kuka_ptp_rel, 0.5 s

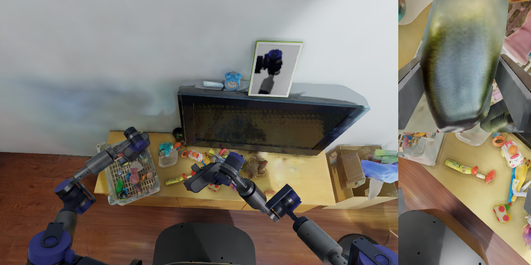R joints 144 -101 -119 -92 21 114 19, 386 66 394, 31 34 -89, 66 -75 -5, 90. L joints 45 61 -40 -75 -47 91 79, 562 379 167, 4 5 -100, -81 59 0, 48. Camera 56 34 1436, 47 2 -88, 4 -100 0

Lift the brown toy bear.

R: GRIP(89.9)
L: PTP_REL {A1 1.97, A2 -2.68, A3 -0.06, A4 -0.82, A5 -1.10, A6 -2.75, A7 12.29}
L: GRIP(40.4)
